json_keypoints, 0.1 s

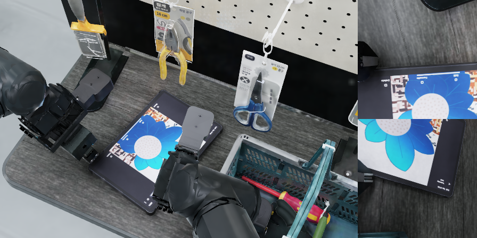R 521 42 22, 41 13 -90, 13 -99 -8, 0. L 486 243 17, 19 -14 -97, -23 -97 9, 0. Camera 121 -151 943, 48 25 -84, 45 -89 0
{"right": {"points": [472.2, 26.4, 130.8, 519.6, 51.5, 23.0, 522.3, 31.8, 21.4]}, "left": {"points": [462.5, 259.1, 133.9, 483.5, 233.2, 18.2, 488.1, 252.6, 16.4]}}

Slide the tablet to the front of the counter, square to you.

{"right": {"points": [472.3, 26.6, 127.3, 525.3, 48.5, 21.5, 529.5, 29.0, 21.4]}, "left": {"points": [444.4, 248.2, 133.9, 466.1, 220.5, 18.7, 468.8, 240.2, 16.3]}}
